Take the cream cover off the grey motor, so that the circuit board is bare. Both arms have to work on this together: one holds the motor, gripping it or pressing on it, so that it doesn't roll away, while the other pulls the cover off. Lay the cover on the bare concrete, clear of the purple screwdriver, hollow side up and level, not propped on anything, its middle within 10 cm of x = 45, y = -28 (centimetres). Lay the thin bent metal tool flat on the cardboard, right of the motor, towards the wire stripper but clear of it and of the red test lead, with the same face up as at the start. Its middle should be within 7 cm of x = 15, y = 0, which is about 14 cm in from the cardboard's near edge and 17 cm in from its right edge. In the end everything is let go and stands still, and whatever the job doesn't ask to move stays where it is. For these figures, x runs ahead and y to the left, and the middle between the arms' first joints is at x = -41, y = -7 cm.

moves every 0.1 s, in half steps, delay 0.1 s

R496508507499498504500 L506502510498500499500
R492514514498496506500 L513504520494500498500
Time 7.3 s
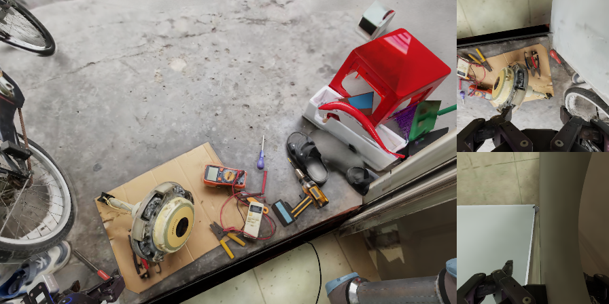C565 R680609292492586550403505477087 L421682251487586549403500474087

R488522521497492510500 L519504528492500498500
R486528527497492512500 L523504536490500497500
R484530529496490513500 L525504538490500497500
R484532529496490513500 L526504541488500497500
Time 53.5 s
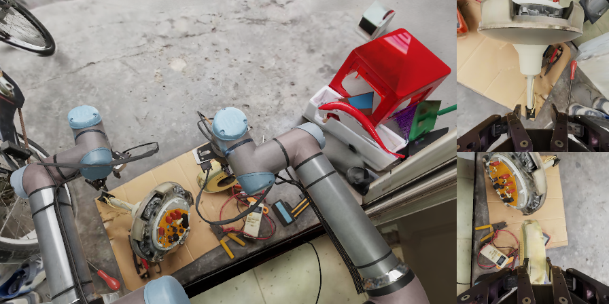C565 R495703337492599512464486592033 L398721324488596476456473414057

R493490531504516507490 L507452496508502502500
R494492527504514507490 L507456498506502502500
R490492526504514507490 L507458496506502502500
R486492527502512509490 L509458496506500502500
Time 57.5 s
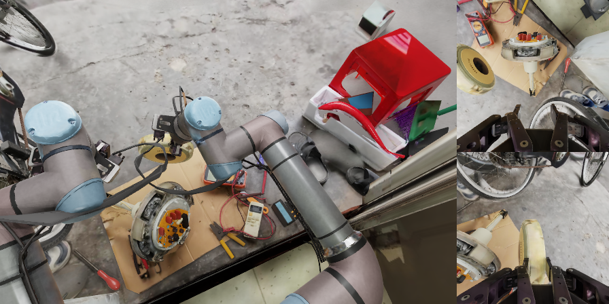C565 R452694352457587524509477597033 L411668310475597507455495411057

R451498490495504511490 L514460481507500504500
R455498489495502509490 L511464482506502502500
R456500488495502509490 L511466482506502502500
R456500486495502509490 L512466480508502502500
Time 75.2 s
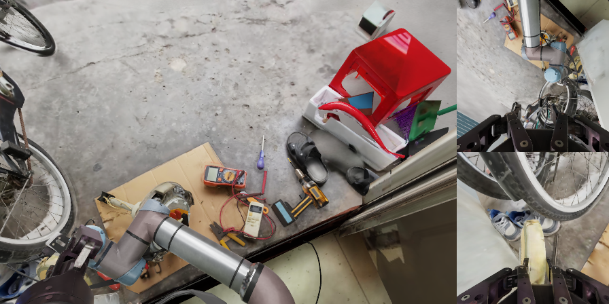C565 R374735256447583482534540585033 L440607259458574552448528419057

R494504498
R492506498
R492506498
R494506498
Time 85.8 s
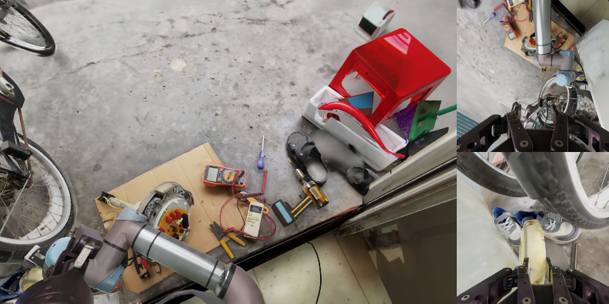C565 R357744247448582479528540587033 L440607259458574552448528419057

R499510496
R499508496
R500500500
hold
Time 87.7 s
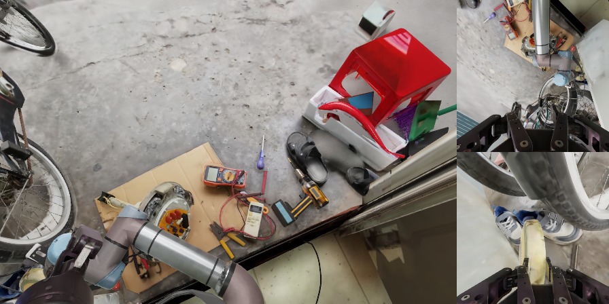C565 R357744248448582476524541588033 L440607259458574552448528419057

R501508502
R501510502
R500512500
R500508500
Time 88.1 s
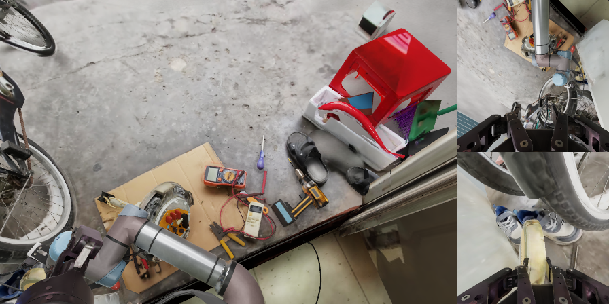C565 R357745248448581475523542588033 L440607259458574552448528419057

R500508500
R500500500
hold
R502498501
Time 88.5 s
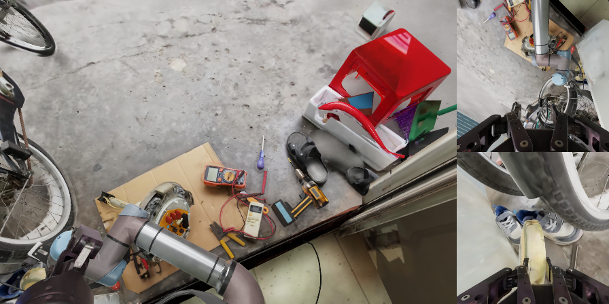C565 R357745249447581475523542588033 L440607259458574552448528419057

R502496501
hold
hold
hold
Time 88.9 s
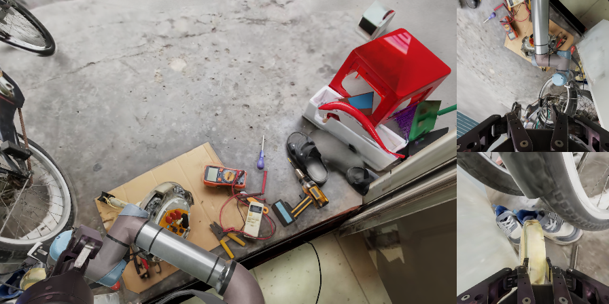C565 R357745249448581475523542588033 L440607259458574552448528419057

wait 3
R499500498
R499500496500498500490
R499502496
R498502493500496500490
R498502491500494500490
R498500493
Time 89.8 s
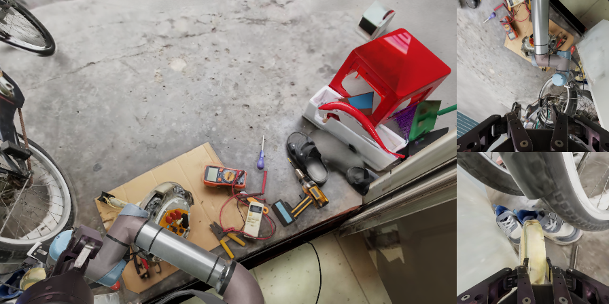C565 R357745248448581475523542588033 L440607259458574552448528419057

R498500493
R497500495
R499502496
R499506496
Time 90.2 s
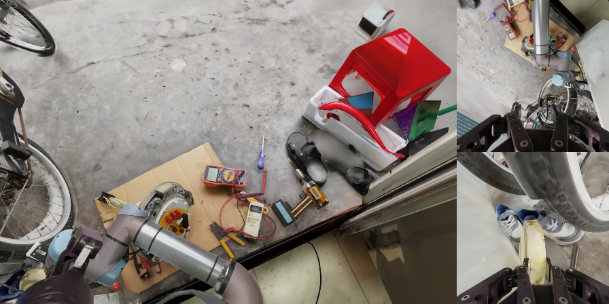C565 R357745248448581474521542588033 L440607259458574552448528419057

R499506496
R499506496
R499506496
R500500500
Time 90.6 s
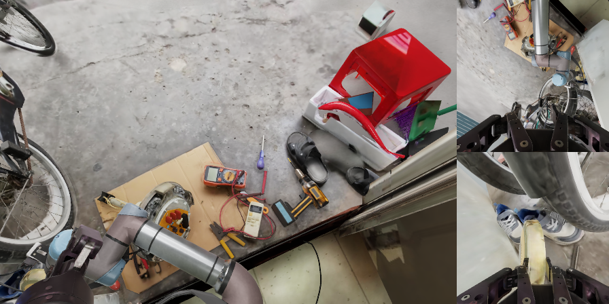C565 R357745248448581474521542588033 L440607259458574552448528419057

hold
R502498501
R502496501
hold
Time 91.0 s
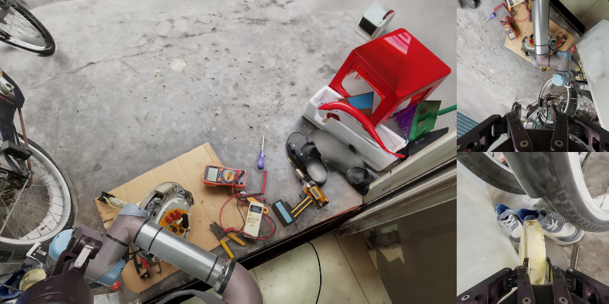C565 R357745248448581474521542588033 L440607259458574552448528419057

hold
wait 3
R498502499
R500504500
R500506500
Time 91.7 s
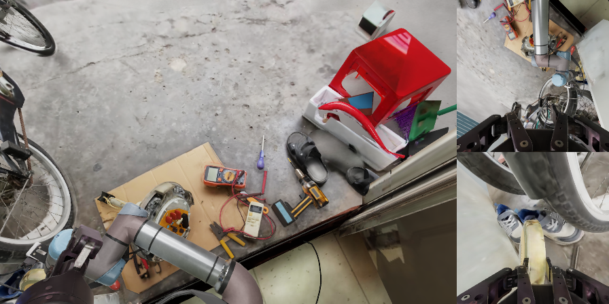C565 R357745248448581474521542588033 L440607259458574552448528419057

R500508500
R500506500
hold
hold
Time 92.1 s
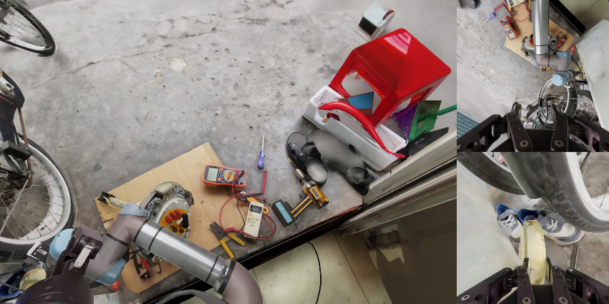C565 R357745248448581474521542588033 L440607259458574552448528419057

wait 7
R501500498
R501496498
hold
hold
hold
hold
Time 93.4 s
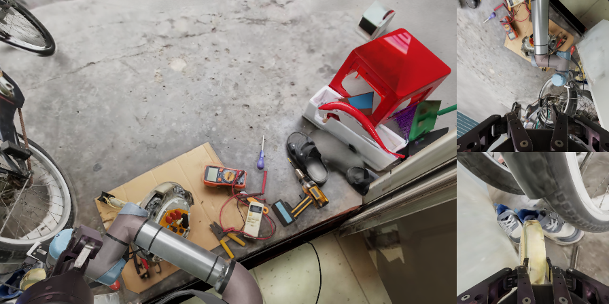C565 R357745249448581474521542588033 L440607259458574552448528419057

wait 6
R499502502
R499504502
R506502500501508498490
R511500499503518497490
R500500500500500500490
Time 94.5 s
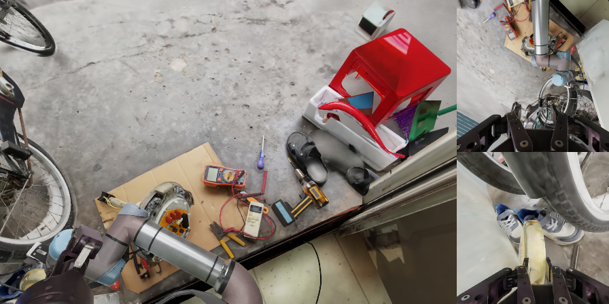C565 R357745248448582474522542588033 L440607259458574552448528419057

R500500500500500500490
hold
hold
hold
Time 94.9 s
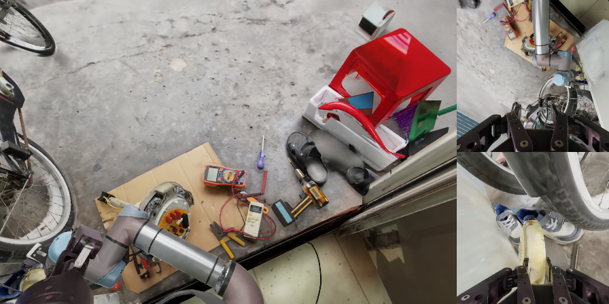C565 R357745248448582475523542588033 L440607259458574552448528419057

hold
hold
hold
hold
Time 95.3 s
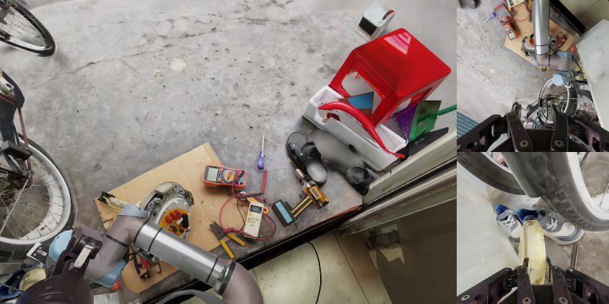C565 R357745248448581474522542588033 L440607259458574552448528419057

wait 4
R502498501501502498490
R504498499501506496490
R506496500502508494490
R509494498503512490490
R511490499503516488490
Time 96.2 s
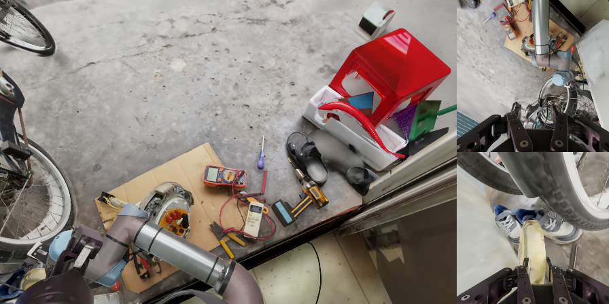C565 R358745249449582476525541588033 L440607259458574552448528419057

R513488499501518488490
R513486499501518488490
R514486502501518490490
R514486502501516490490
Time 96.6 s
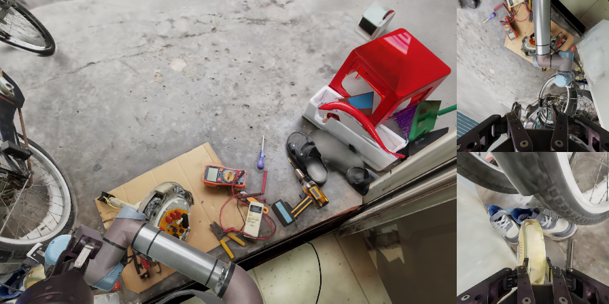C565 R359745249452585480533539586033 L440607259458574552448528419057

R514486502501514490490
R514488502500512492490
R513488504500510492490
R513488504500510494490
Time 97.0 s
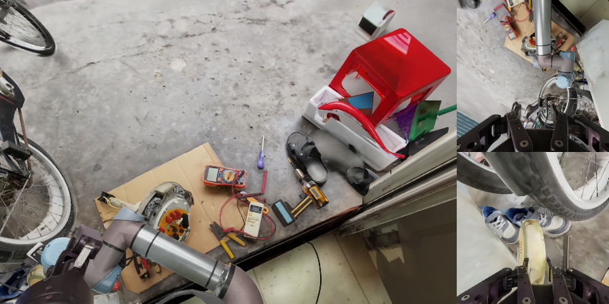C565 R361745249454587483541538583033 L440607259458574552448528419057

R515488506500510494490
R515488506500510494490
R515492506498508493490
R516492509497508495490
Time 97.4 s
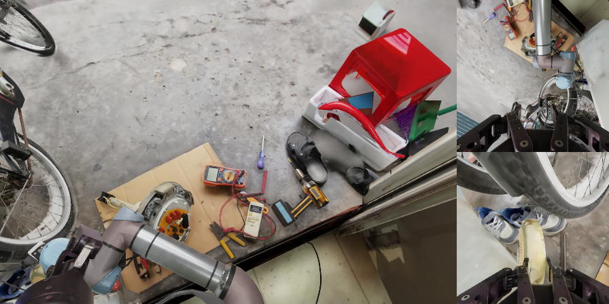C565 R362744250456588484544537582033 L440607259458574552448528419057

R516494509495508495490
R515492513495508495490
R517492513495508495490
R515494513495506495490
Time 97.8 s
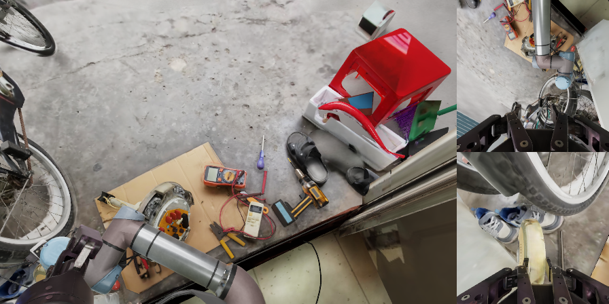C565 R364744251458589484548537579033 L440607259458574552448528419057

R515492513497506495490
R515492513497506495490
R515490513497506497490
R515490513497506497490
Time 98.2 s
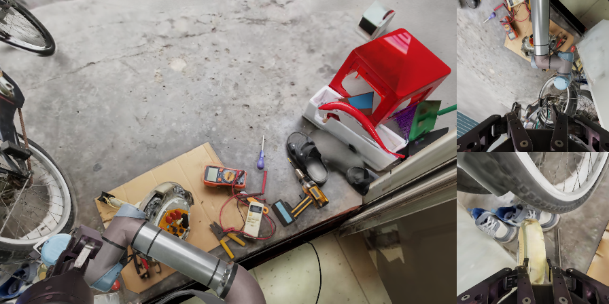C565 R366744253459590484551537578033 L440607259458574552448528419057

R515492513497504497490
R516492511497504497490
R516494511
R516494511497502495490
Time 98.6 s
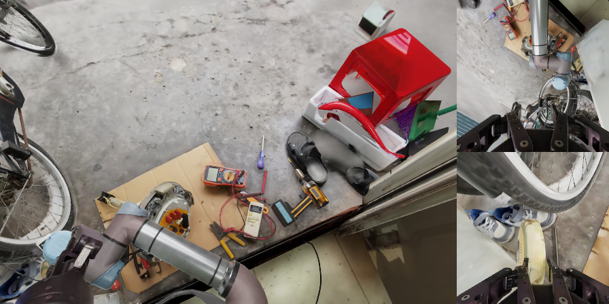C565 R368744254460590483553537576033 L440607259458574552448528419057

R515494513
R515494513
R513494514499498498490
R513496514
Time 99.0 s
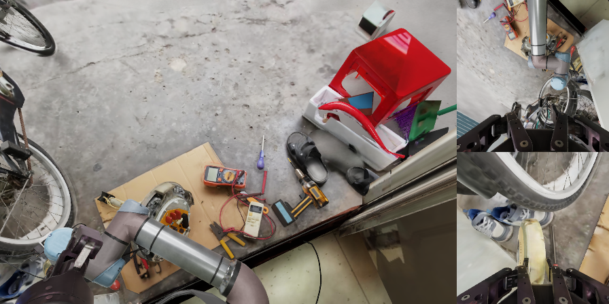C565 R369743255462591483554537576033 L440607259458574552448528419057

R512496516500494500490
R512494516502492501490
R510494517501490502490
R510496517501490502490
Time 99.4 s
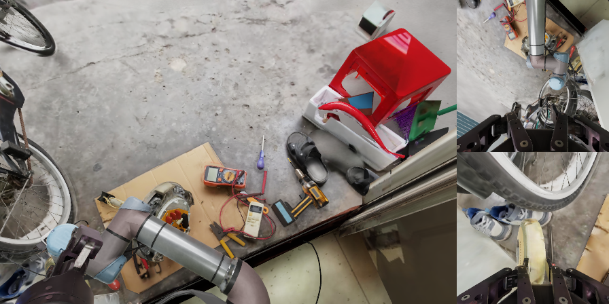C565 R371743257462591482552537577033 L440607259458574552448528419057

R510496517501488502490
R510496517501488502490
R509496513501490502490
R507496512501492502490
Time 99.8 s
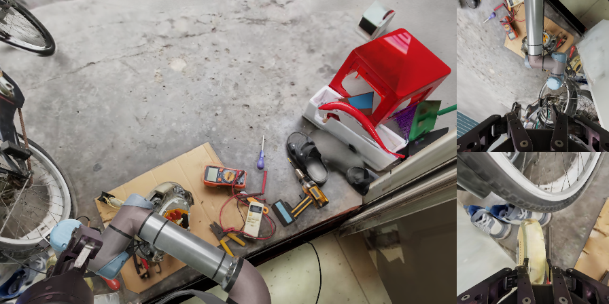C565 R372744259462590480548537580033 L440607259458574552448528419057

R507496512501492504490
R505494512501492504490
R505494512501492504490
R505494512501492502490
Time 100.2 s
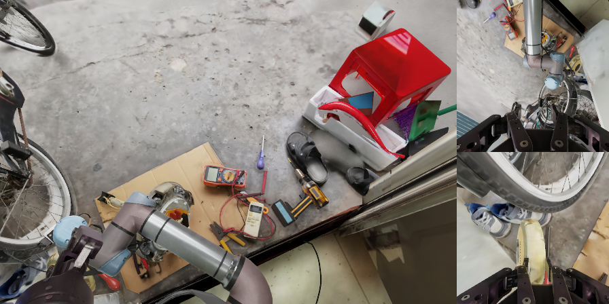C565 R372744261462590479545538581033 L440607259458574552448528419057

R506494510501492502490
R506494510501492502490
R504494507501494502490
R504494507501494502490
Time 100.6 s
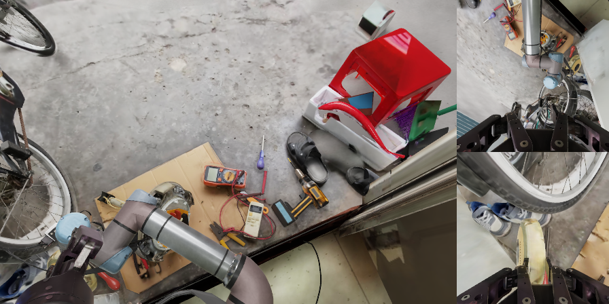C565 R373744262462590479542538583033 L440607259458574552448528419057

R504496507501494502490
R504494507501494504490
R504494507501494504490
R504494507501494504490
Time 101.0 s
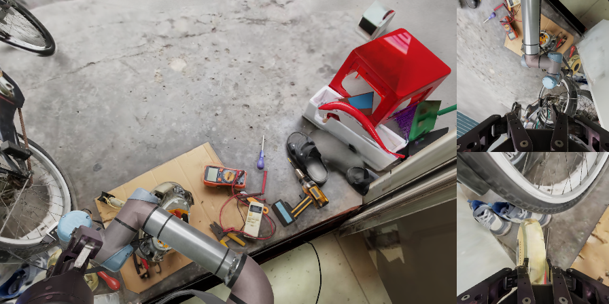C565 R373744263461589478539538584033 L440607259458574552448528419057

R504494507501494502490
R504494507501494502490
R504494507501494502490
R504494507501494502490
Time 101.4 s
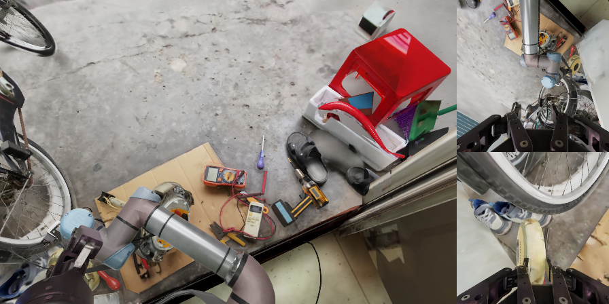C565 R374744264461589477537538585033 L440607259458574552448528419057

R503494505
R501494504
R501494502
R500494500
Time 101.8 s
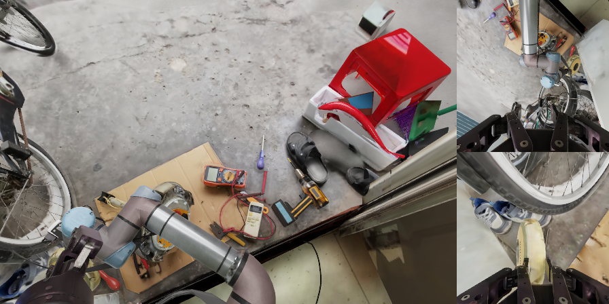C565 R374744264461589477535538586033 L440607259458574552448528419057

R500494500
R500494500
R500494500
R500494500
R500494500
R500494500
R500494500
R500496500
hold
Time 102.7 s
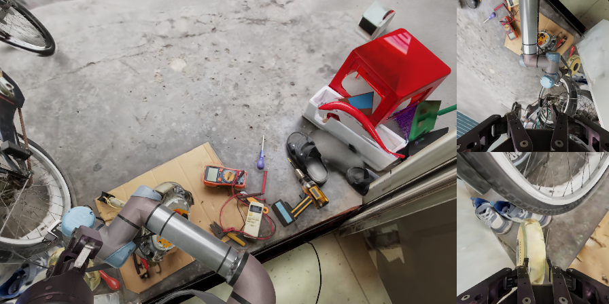C565 R374743264461589477535538586033 L440607259458574552448528419057

hold
hold
hold
hold
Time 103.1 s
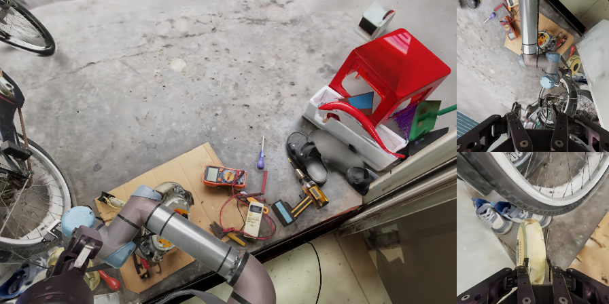C565 R374743264460589477535538586033 L440607259458574552448528419057

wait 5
R508490500
R514480502
R525468507
R532458511500502500490
R536464519
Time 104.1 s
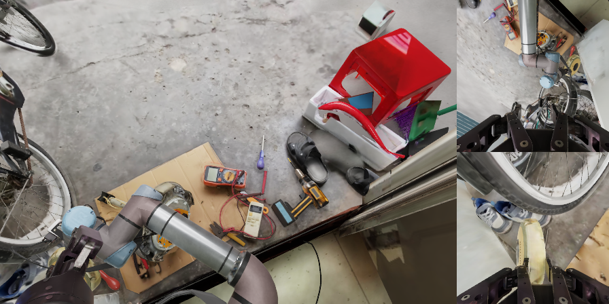C565 R376741265461589477535538586033 L440607259458574552448528419057

R537470525499504502490
R536476529
R531482530499504502490
R531484531499504502490
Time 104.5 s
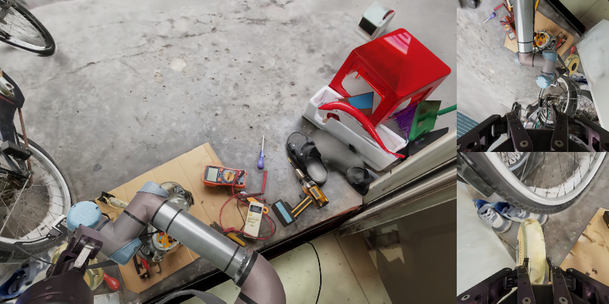C565 R381738268460589477537538585033 L440607259458574552448528419057

R531484531502506501490
R531486531
R529486531
R529488531502504501490
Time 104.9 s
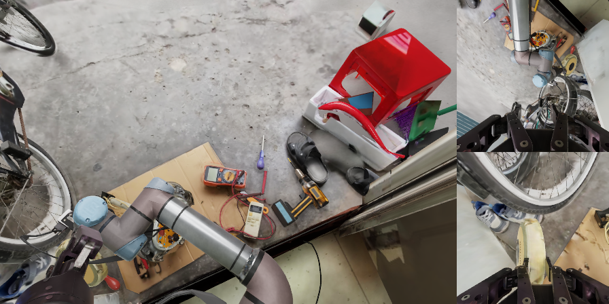C565 R384736272459589479538538584033 L440607259458574552448528419057

R525488528
R524490525499504502490
R522490525
R519490522
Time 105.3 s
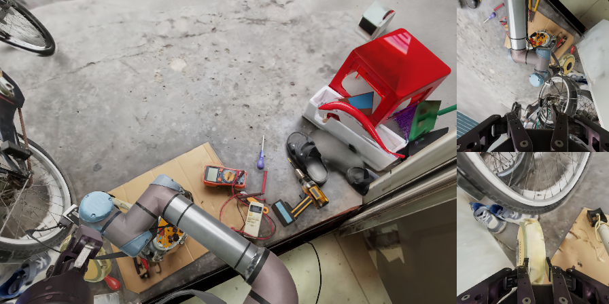C565 R387735275459589479539538584033 L440607259458574552448528419057

R517492519499504502490
R514492516
R513494514
R513494512
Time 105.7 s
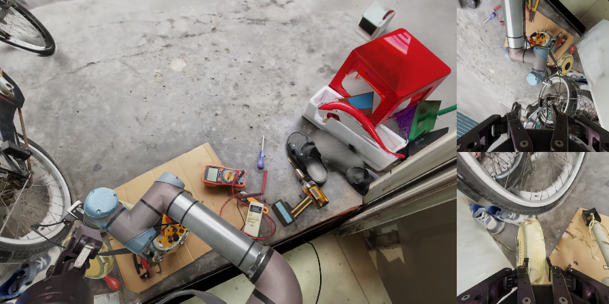C565 R389735277458588480540538583033 L440607259458574552448528419057

R511494511
R511494511
R509494511
R508494508502502501490
